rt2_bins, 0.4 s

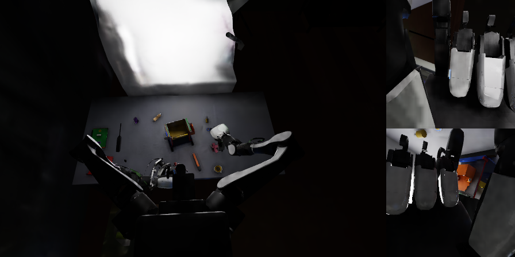R 352 -210 62, -12 38 -92, -96 -28 1, 45, tips 39 109 71, 41 38 79, 24 76 9, 40 74 -4, 55 73 -17. L 213 43 67, 57 -27 -78, -41 -91 1, 35, tips 32 -101 73, 32 -41 76, 19 -71 12, 33 -72 -1, 47 -71 -13. Camera -169 -33 1194, 48 -3 -88, -4 -100 1

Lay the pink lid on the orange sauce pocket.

0 127 128 126 128 128 128 143 128 128 128 128 128 128 128 128 128 128 128 128 128 128 128 127 127 126 128 128 128 147 128 128 128 128 128 128 128 128 128 128 128 128 128 128 128
